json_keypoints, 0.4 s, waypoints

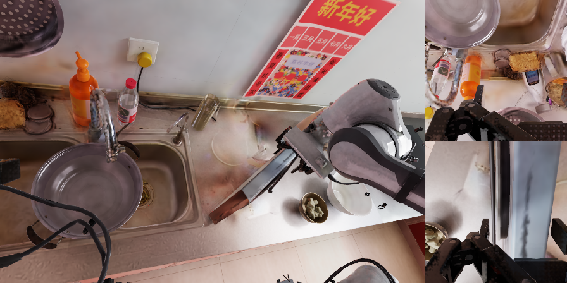R 406 -319 256, 0 0 -100, 85 52 0, 72. L 352 373 401, 50 1 -86, -3 100 0, 88. Camera 158 195 828, 45 -40 -80, -20 -92 35
{"right": {"points": [405.8, -319.3, 376.2, 366.7, -343.4, 256.2, 445.1, -295.6, 256.2]}, "left": {"points": [292.1, 371.7, 504.9, 350.9, 426.8, 400.9, 353.7, 319.0, 401.2]}}

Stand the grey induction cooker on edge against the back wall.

{"right": {"points": [404.5, -318.3, 351.6, 365.1, -342.1, 231.5, 444.2, -294.2, 231.7]}}
